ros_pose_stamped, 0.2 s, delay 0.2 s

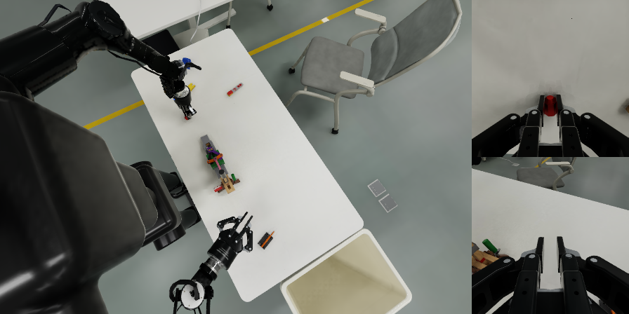R 291 -203 191, 83 37 -42, 43 -90 5, 17. L 261 321 19, -13 -13 -98, 30 -95 9, 18. Camera 280 -142 846, 11 21 -97, 89 -46 0
right_pose: {position: {x: 0.2910, y: -0.2032, z: 0.1908}, orientation: {x: -0.820, y: -0.196, z: -0.529, w: 0.098}}
right_gripper: {position: 0.0170}
left_pose: {position: {x: 0.2607, y: 0.3209, z: 0.0195}, orientation: {x: 0.984, y: 0.149, z: -0.075, w: 0.057}}
left_gripper: {position: 0.0182}

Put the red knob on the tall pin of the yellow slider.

right_pose: {position: {x: 0.2910, y: -0.2034, z: 0.1908}, orientation: {x: -0.820, y: -0.196, z: -0.529, w: 0.098}}
right_gripper: {position: 0.0168}
left_pose: {position: {x: 0.2645, y: 0.3159, z: 0.0502}, orientation: {x: 0.987, y: 0.119, z: -0.024, w: 0.106}}
left_gripper: {position: 0.0036}
